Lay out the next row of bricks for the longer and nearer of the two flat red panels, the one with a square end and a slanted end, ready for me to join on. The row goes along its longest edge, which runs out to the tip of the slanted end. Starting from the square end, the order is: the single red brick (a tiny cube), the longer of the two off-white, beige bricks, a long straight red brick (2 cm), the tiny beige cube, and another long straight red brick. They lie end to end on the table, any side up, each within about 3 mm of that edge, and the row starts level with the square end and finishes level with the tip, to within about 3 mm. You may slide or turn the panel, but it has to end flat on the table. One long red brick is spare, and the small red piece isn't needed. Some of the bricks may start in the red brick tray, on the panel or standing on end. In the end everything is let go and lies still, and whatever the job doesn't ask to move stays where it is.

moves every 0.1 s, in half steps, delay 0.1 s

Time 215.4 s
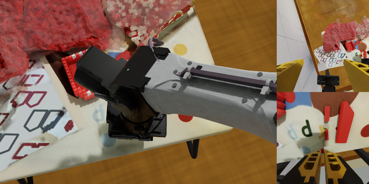C567 R500669297498600501600502497005 L409597314497588548600501505094

R510516494
R504506497
hold
hold
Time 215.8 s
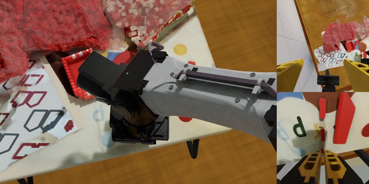C567 R501672296500600500600500498005 L409597314497588548600501505094

R500500504
R500500509502500501500
R500500518503502504500
R500498522504502505500
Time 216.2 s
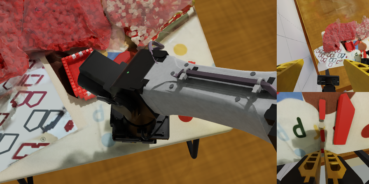C567 R501672297500600500600500498005 L409597314497588548600501505094

R503498524504500505500
R502498522
R502498517503498504500
R500496513
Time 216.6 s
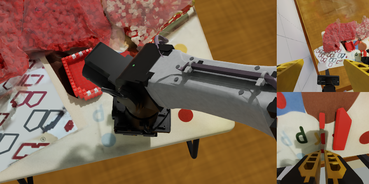C567 R501672300497600502600503497005 L409597314497588548600501505094

R498498508
R498496504
R499496502
R497496501
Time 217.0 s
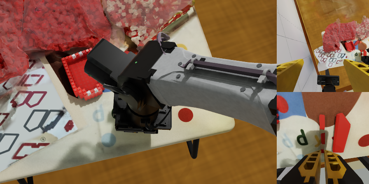C567 R501672301497600502600503498005 L409597314497588548600501505094

R499496502
R499496502
R499498502
R497498501
R497498501
R497496501
hold
R497496501
R497498501
R497498501
hold
R497498501
hold
R497498501
hold
R497498501
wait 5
R497498501502500501516
R497498501502500501516
R499498502502500501509
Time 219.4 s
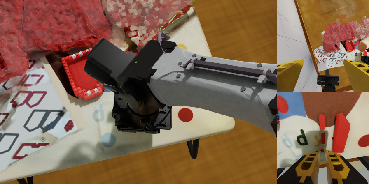C567 R502672301497600502600503498016 L409597314497588548600501505094

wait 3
R492478507504500505500
R482460513507500508500
R478442516508500511500
R480426517510500512500
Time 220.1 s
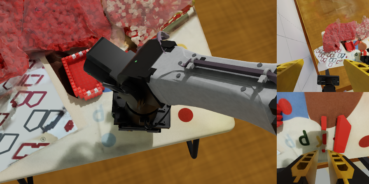C567 R500671302495600503600505498020 L409597314497588548600501505094

R492430511507494508500
R498440508506488505500
R509456509504466502500
R517466511504448500500
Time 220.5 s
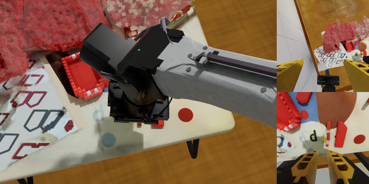C567 R499663304492599506600508501020 L409597314497588548600501505094

R526470518505420498500
R532472521505398498500
R538476522505378496500
R541476521505366494500
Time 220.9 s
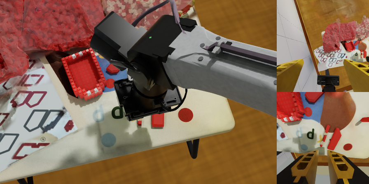C567 R504661306493600504593505536020 L409597314497588548600501505094

R539476521505360494500
R536474521506358497500
R542486511503370495500
R549498497497382492500
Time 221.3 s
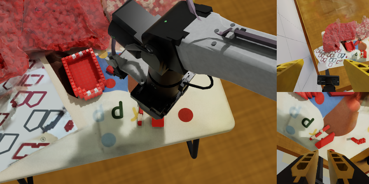C567 R511661309497600501553501585020 L409597314497588548600501505094

R541520495494408490500
R537544495493428487500
R530548495492454489500
R527552492492472489500
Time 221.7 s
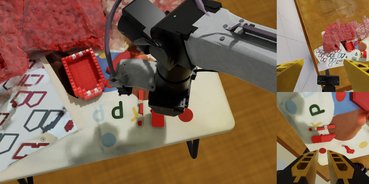C567 R515662310499600500512500599020 L409597314497588548600501505094

R523546490494484490500
R522538489494492490500
R522530489494494490500
R522528489493496492500
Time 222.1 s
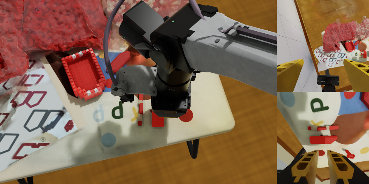C567 R515665310500600500504500600020 L409597314497588548600501505094

R520526488493496492500
R520526488493498492500
R520524488493498492500
R519524490493498492500
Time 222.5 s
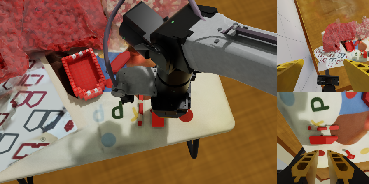C567 R516666310500600499503501600020 L409597314497588548600501505094

R516520491495498493500
R512512495
R505504498
hold
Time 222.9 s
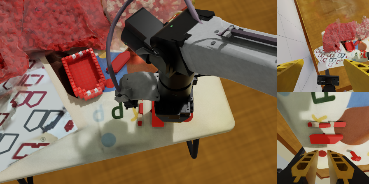C567 R518668309503600497502503600020 L409597314497588548600501505094

hold
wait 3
R502504501500500500514
R505508503500500500514
R505516503500498500507
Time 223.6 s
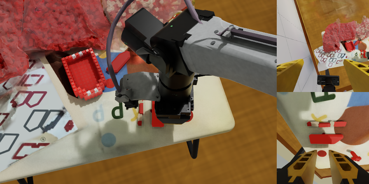C567 R518669309503600497502503600030 L409597314497588548600501505094

R505522503
R503520499
R503514499
R500508500
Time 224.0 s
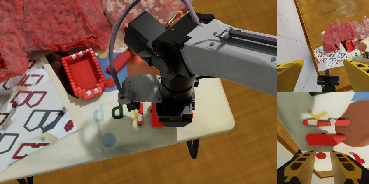C567 R519671309504600497502503600034 L409597314497588548600501505094

R499506502
R497504501
hold
hold
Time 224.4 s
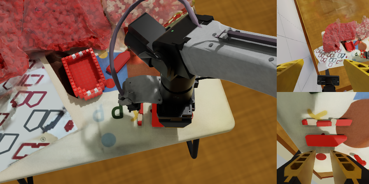C567 R519672309504600497502503600034 L409597314497588548600501505094

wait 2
R487502491502496501500
R475502482502492501500
R470500484503494504500
R465500486506494505500
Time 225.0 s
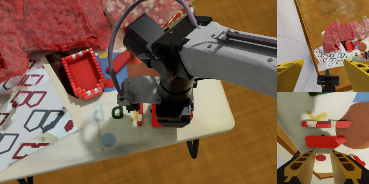C567 R518673309503600498500502600034 L409597314497588548600501505094

R463498492505498507500
R466498491505500507500
R466498491505502507500
R466498491505502507500
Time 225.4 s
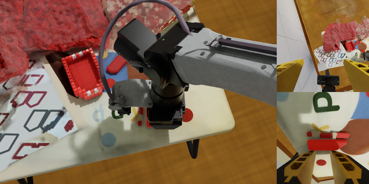C567 R513673309500600501498499600034 L409597314497588548600501505094

R476498490
R482498491
R494498499501504503500
R501498507501508503500
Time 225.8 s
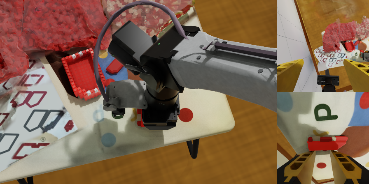C567 R511673309498600503498497600034 L409597314497588548600501505094

R502498505501506503500
hold
hold
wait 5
R506474501501506503517
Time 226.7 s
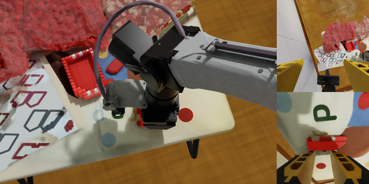C567 R510673309497600503498497600034 L409597314497588548600501505094

R512450502502506505517
R502418513506506510508
R484386526514504516500
R484404530509504509500
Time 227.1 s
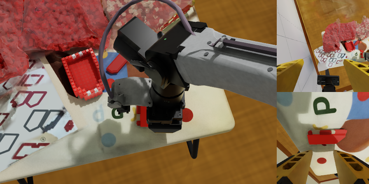C567 R513669309499600502500498600050 L409597314497588548600501505094

R491430529503502504500
R501452523498502499500
R500464521
R499484511499500502500
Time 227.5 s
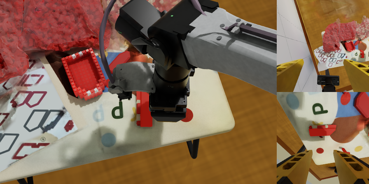C567 R514661311500600501502499600050 L409597314497588548600501505094

R504502497498500499500
R502502496
R503502495
R504502493
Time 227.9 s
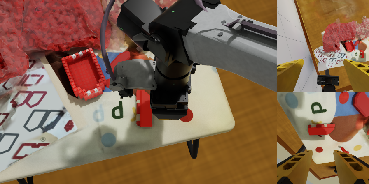C567 R515660312500600501502499600050 L409597314497588548600501505094

R503500495
R503500495
R503500495
hold
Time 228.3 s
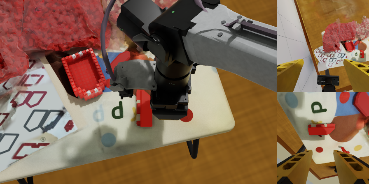C567 R515661311500600501502499600050 L409597314497588548600501505094

hold
hold
hold
hold
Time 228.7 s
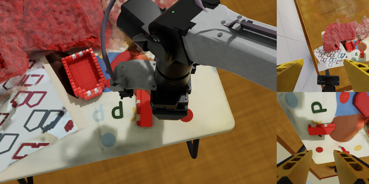C567 R515661311500600501502499600050 L409597314497588548600501505094

hold
hold
hold
hold
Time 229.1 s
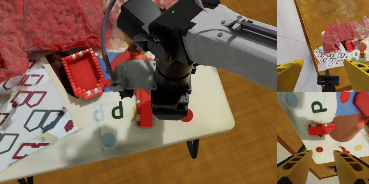C567 R515661311501600501502499600050 L409597314497588548600501505094

done
